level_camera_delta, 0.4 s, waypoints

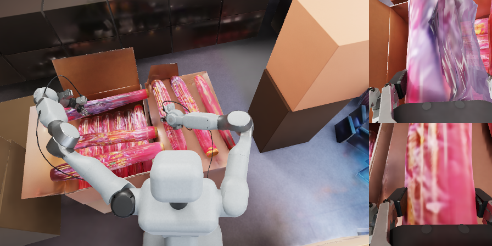R -117 1244 773, -17 84 51, 95 0 32, 77. L -583 1124 772, 37 86 35, 31 24 -92, 76. Camera 2023, -1 86 51, 100 1 0

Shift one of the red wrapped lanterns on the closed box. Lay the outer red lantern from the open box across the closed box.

R502507501500501500523 L500500500500500500459
